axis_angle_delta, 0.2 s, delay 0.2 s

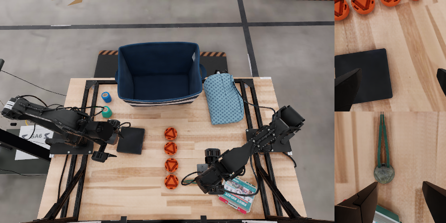R -176 -164 125, 2 17 -99, 100 -1 2, 47. L -68 229 180, -14 -50 -86, -96 28 0, 79. Camera -301 9 1037, 42 0 -91, -1 -100 -1

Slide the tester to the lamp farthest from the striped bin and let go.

done
